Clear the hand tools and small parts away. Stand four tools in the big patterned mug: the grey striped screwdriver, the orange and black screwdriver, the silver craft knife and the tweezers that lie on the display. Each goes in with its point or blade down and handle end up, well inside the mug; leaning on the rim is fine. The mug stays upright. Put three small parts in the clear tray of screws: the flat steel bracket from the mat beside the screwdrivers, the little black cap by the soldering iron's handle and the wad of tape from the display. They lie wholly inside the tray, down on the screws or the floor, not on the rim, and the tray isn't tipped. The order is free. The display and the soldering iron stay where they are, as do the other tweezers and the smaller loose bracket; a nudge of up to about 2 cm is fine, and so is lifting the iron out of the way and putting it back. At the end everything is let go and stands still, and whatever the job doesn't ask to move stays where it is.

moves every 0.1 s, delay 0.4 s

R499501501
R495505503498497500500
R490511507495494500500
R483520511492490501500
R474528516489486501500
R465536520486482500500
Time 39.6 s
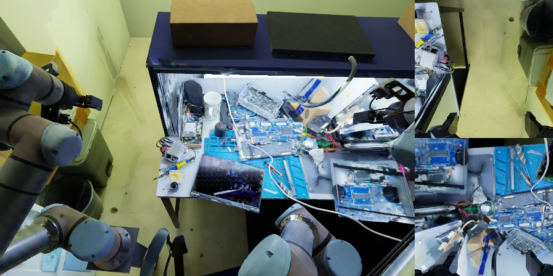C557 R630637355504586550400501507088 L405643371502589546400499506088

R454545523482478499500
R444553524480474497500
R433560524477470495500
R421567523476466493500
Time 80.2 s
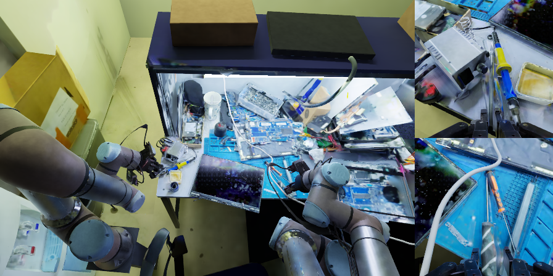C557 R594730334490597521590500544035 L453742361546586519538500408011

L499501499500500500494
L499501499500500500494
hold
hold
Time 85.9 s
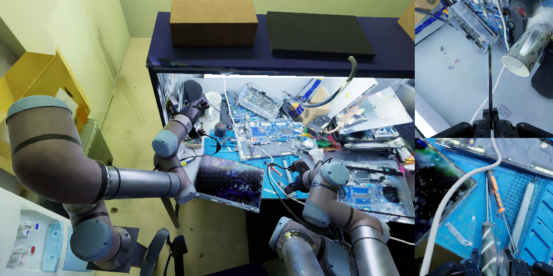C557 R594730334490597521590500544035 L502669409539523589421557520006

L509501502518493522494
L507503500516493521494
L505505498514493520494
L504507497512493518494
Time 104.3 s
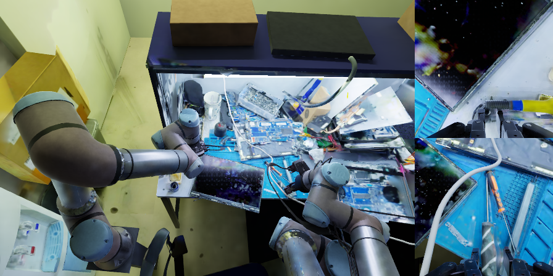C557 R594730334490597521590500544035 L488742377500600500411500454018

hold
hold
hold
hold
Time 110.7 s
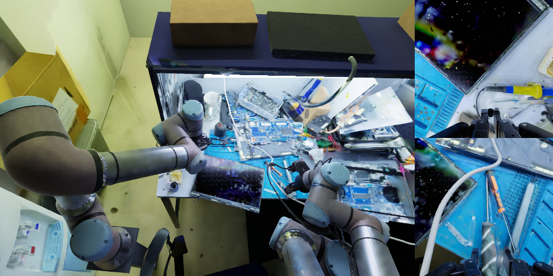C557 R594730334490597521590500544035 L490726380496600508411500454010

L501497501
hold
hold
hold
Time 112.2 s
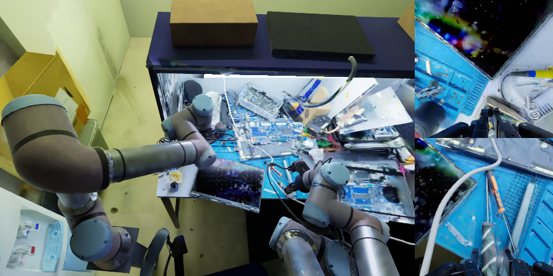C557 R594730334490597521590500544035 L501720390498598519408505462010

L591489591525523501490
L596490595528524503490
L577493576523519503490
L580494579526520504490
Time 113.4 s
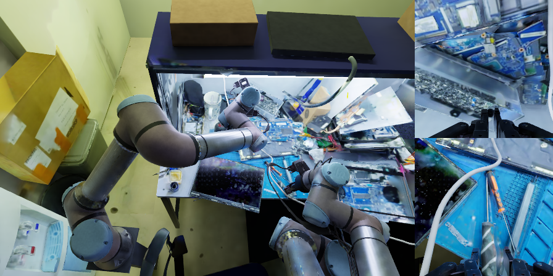C557 R594730334490597521590500544035 L563712450520571568402507521010

L504503503
L502503501
L501503500
L501503500
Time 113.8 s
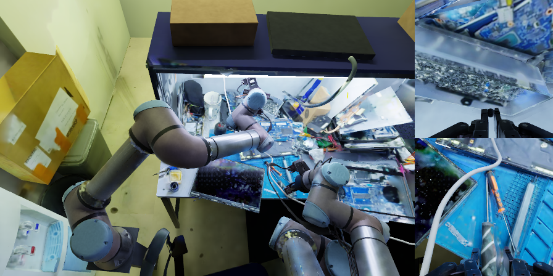C557 R594730334490597521590500544035 L571712458521562575404501527010

hold
hold
hold
hold
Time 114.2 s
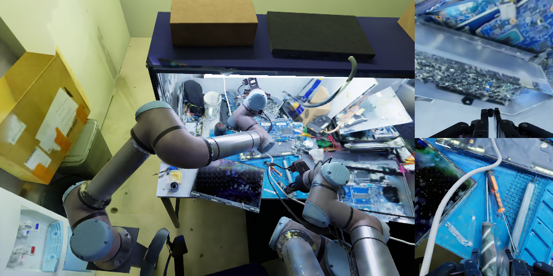C557 R594730334490597521590500544035 L572713458521561576404500527010

hold
hold
L500505502
L501510505
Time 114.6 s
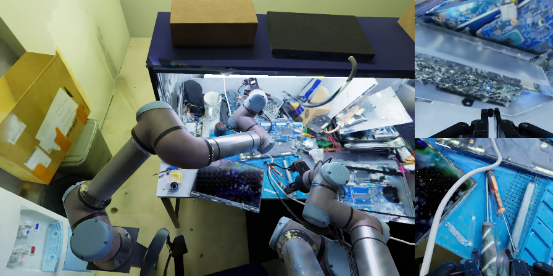C557 R594730334490597521590500544035 L572713458521561576404500527010

L503515507
L502515508
L503517509
L503519509
L503520509
L503518508
L502513506500500500514
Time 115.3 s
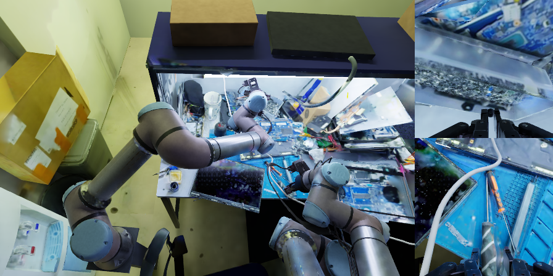C557 R594730334490597521590500544035 L572716460521561576404500527010

L501508504500500500511
L500504503500500500511
L500502502500500500511
L499501502
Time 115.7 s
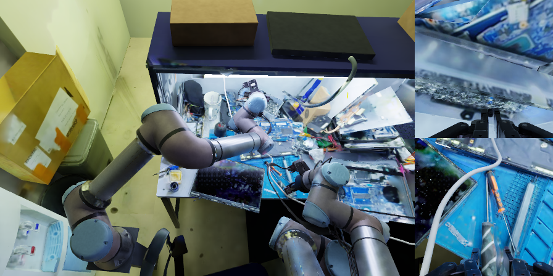C557 R594730334490597521590500544035 L573720461521561576404500527010

hold
hold
hold
hold
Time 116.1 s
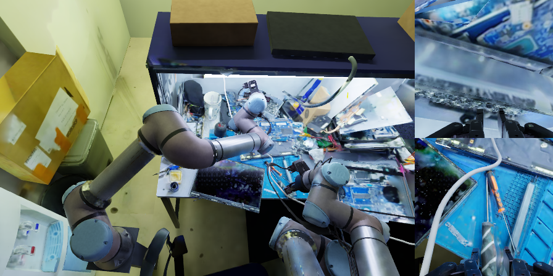C557 R594730334490597521590500544035 L574722462521561576404500527021

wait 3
L497482484500500500540
L493464469500500500540
L493464469500500500540
L495469475500500500540
L496481484500500500540
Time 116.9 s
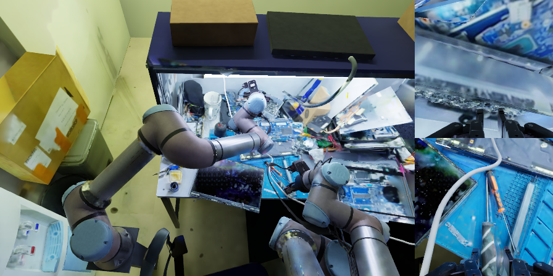C557 R594730334490597521590500544035 L573722462521561576404500527021

L498489491500500500538
L499493496500500500526
L500496498500500500525
L500497499500500500513
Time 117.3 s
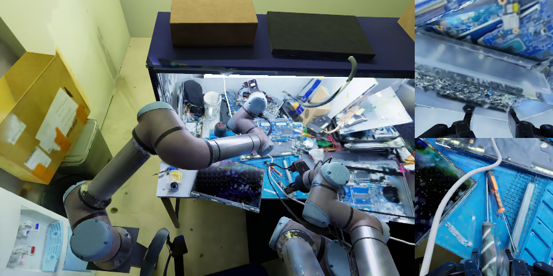C557 R594730334490597521590500544035 L572716457521562576404500527049

hold
hold
hold
hold
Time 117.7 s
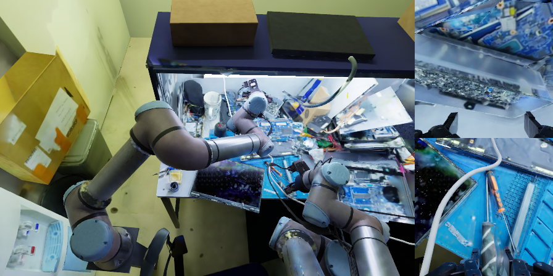C557 R594730334490597521590500544035 L571713455521562576404500527087

hold
L499500498
L497496489498499499500
L492490477496497499500
L486483460493495498500
L477477443490493498500
L465473426488491498500
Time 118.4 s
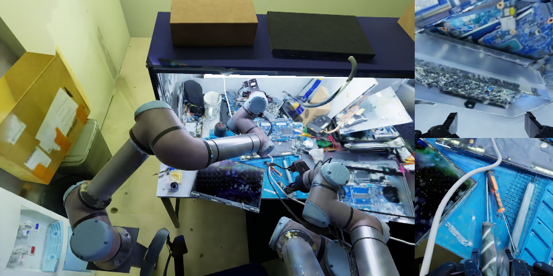C557 R594730334490597521590500544035 L571713455521562576404500527087

L452471411487489498500
L437472398486486498500
L421475389486484498500
L434483412489487499500
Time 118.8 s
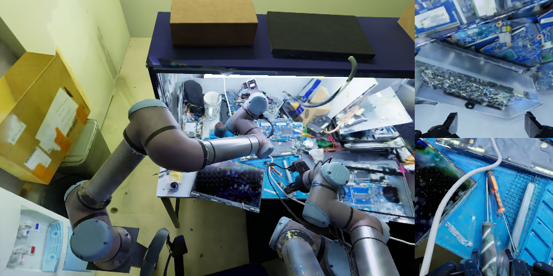C557 R594730334490597521590500544035 L568709446519565573403502524087

L421488409490486499500
L408494405490485500500
L424497425492488500500
L409502418492486501500
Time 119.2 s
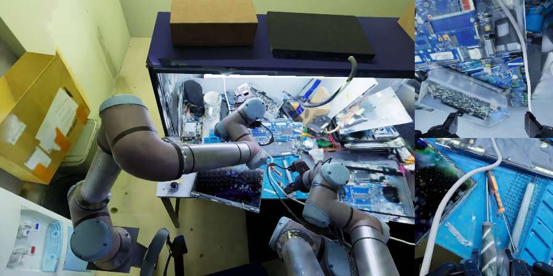C557 R594730334490597521590500544035 L557703427514572568401506514087

L396508415493484502500
L414509432495487502500
L401515429495486502500
L392521430496485503500
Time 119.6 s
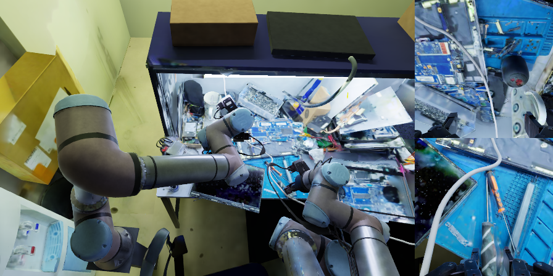C557 R594730334490597521590500544035 L537700405507578562400507502087

L413519445497488502500
L405524445498487503500
L403528448499487503500
L401532450499487503500
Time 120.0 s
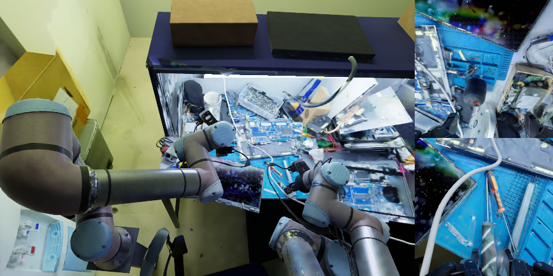C557 R594730334490597521590500544035 L512702385498581558401505489087

L405533455500488503500
L418530463500490503500
L438524473500492502500
L460516483500495502500
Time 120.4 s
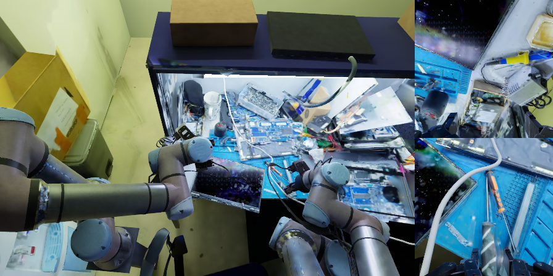C557 R594730334490597521590500544035 L492706374491582556402503479087

L477510490500497501500
L488506495
L494503498
L497502499
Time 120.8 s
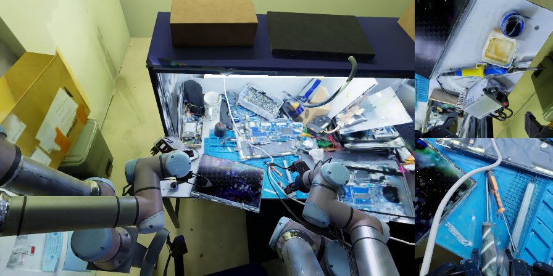C557 R594730334490597521590500544035 L469714363483582554405501469087

L498501499
hold
hold
hold
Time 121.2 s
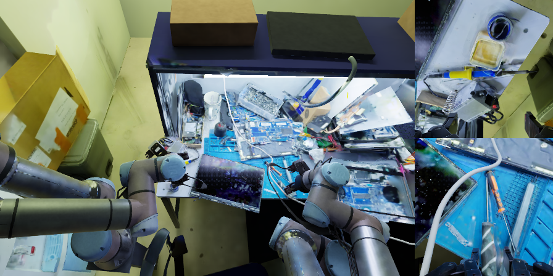C557 R594730334490597521590500544035 L465715361481582554406500467087

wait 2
R498505501
R498508501
R497512501500499500500
R496514500
R496514500
R497513500500498500500
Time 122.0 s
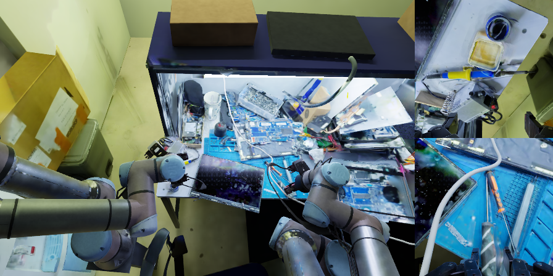C557 R594730334490597522590500544035 L464716361481582554406500467087

R497512500
R497511500
R498510500
R498509500
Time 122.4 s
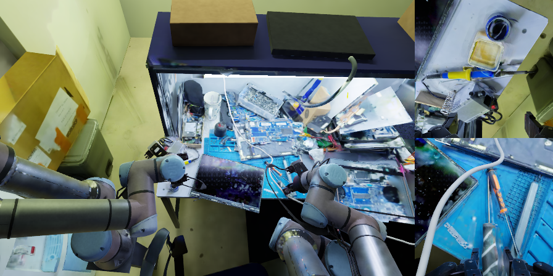C557 R594733334490597522590500544035 L464716361481582554406500467087

R498508500
R498507500
R499507500
R499506501
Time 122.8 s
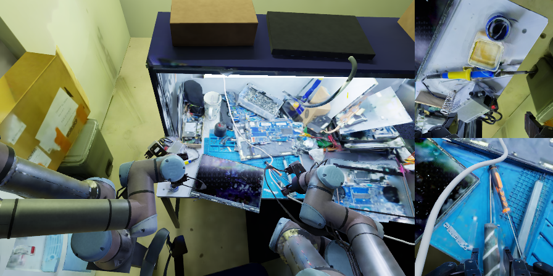C557 R593735334489597522589500545035 L464716361481582554406500467087

R499506501
R499506501
R499505500
R499505500
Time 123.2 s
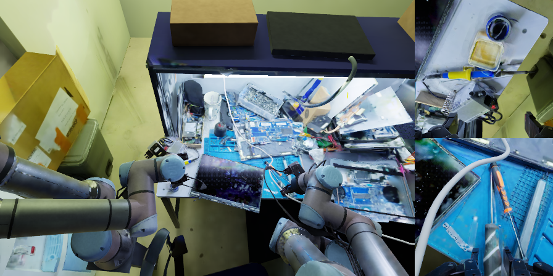C557 R593737334489597522589500546035 L464715361481582554406500467087

R499505500
R499505500
R499505500
R499505500
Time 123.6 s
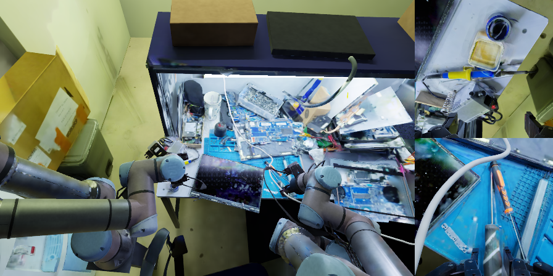C557 R593738335489597522589500546035 L464716361481582554406500467087

R499505500
R500505500
R500504500
R500503500
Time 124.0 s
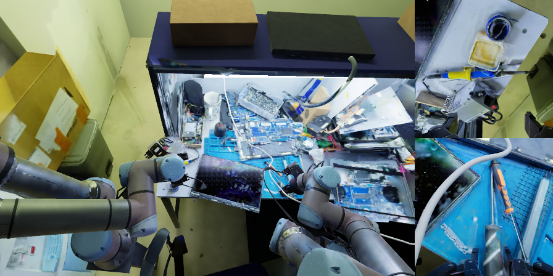C557 R592739335489597522589500546035 L464715361481582554406500467087

R500502500
hold
hold
hold
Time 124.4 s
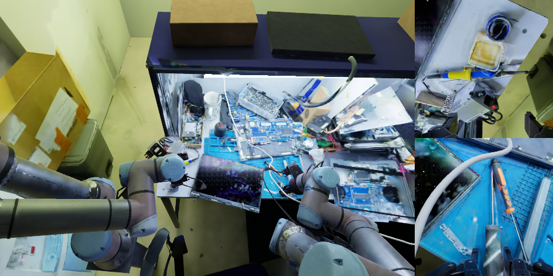C557 R592740335489597522589500546035 L464715361481582554406500467087

hold
hold
R500500500500500500465
R500500500500500500465
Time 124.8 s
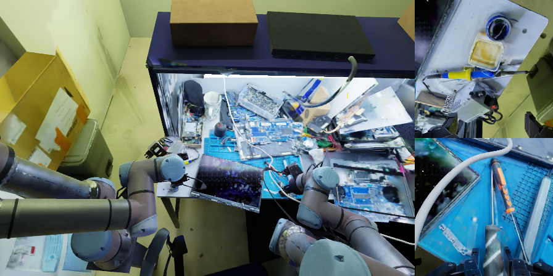C557 R592741335489597522589500546035 L464715361481582554406500467087

R500500500500500500465
hold
R500500500500500500473
R500500500500500500473
R500500500500500500473
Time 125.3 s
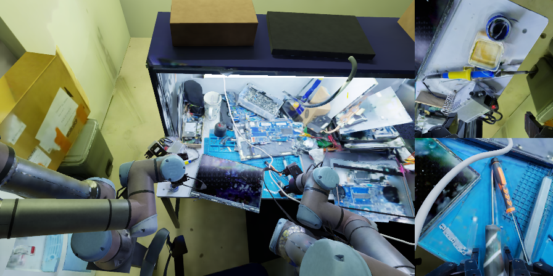C557 R592741335489597521589500546031 L464715361481582554406500467087

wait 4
R498487499
R496475498
R497475498
R498479500
R499487500
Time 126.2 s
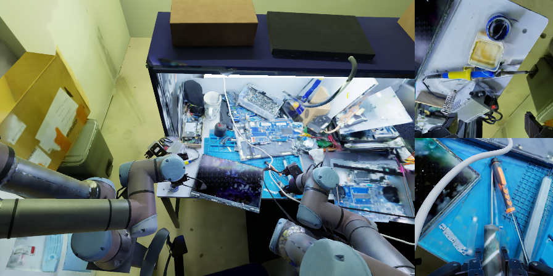C557 R592741335489597521589500546027 L464715361481582554406500467087

R499493501
R500496501
R500497501
R500498501
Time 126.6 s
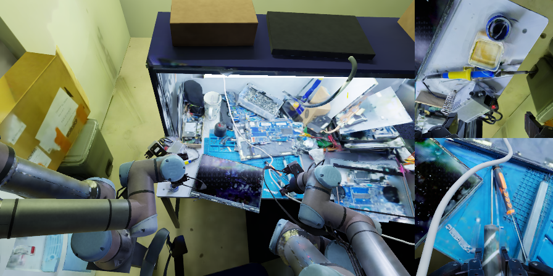C557 R591736334489597521589500546027 L464715361481582554406500467087

hold
hold
hold
hold
